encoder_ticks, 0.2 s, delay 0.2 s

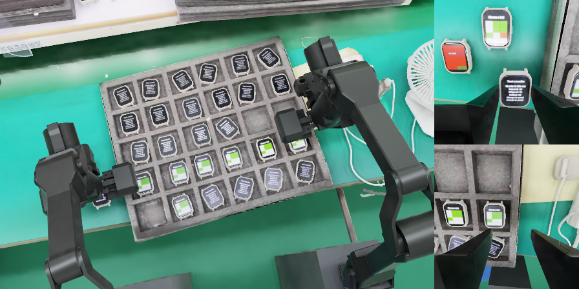R joints 6 101 81 -70 -1 0, 317 -195 104, 0 1 -100, 10 -99 -1, 45. L joints 11 93 59 -57 0 4, 265 281 51, 0 1 -100, 11 -99 -1, 36. Camera 80 58 1012, 25 -4 -97, -17 -98 0
2115,3193,2965,1252,2040,2050,45,2168,3103,2723,1405,2045,2097,36

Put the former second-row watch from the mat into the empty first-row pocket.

2115,3193,2965,1252,2040,2050,46,2134,3058,2733,1351,2045,2063,28
